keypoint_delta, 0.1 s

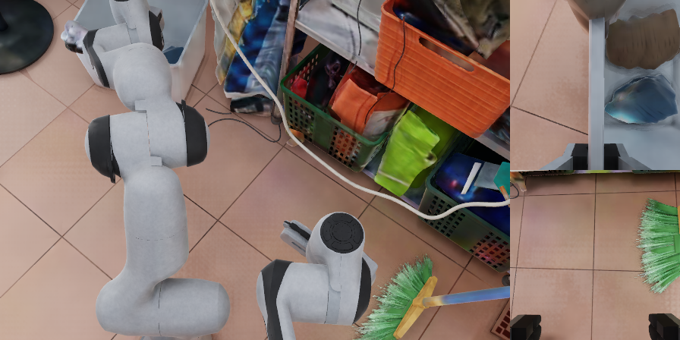R 139 1127 377, 0 99 15, 80 9 -59, 78. L -287 1236 984, 3 100 8, 28 -8 96, 9. Camera 1457, 0 88 47, 100 0 0

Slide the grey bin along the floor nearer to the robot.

R500500500496500503504501498 L479499472497501491502500509
